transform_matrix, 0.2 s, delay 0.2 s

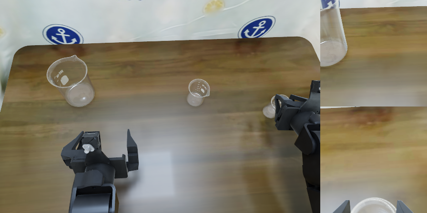R 525 -235 92, 87 -7 -49, -8 -100 0, 37. L 441 228 117, 92 -1 -39, -1 -100 0, 99. Camera 279 135 610, 42 -7 -91, -7 -100 4
right matrix: 0.485 -0.078 0.871 0.525 -0.038 -0.997 -0.068 -0.235 0.874 0.000 -0.486 0.092; gripper: 0.037
left matrix: 0.392 -0.012 0.920 0.441 0.000 -1.000 -0.013 0.228 0.920 0.005 -0.392 0.117; gripper: 0.099

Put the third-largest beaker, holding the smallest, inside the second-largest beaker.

right matrix: 0.498 -0.080 0.863 0.525 -0.038 -0.997 -0.070 -0.237 0.866 0.002 -0.500 0.085; gripper: 0.083
